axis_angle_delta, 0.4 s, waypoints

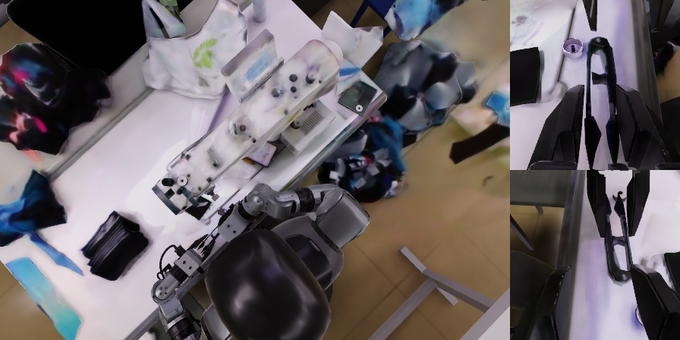R 106 85 67, -7 80 -60, 100 9 -1, 41. L 117 144 46, 9 -86 -51, -99 -10 0, 22. Camera 147 -59 792, 5 -4 -100, -66 -75 0

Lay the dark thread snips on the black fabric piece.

right position: 0.0 0.0 0.0; rotation: -0.20 0.09 -0.98 0.2; gripper: 4.2
left position: 0.8 1.3 0.0; rotation: -0.10 0.08 0.99 1.4; gripper: 1.6
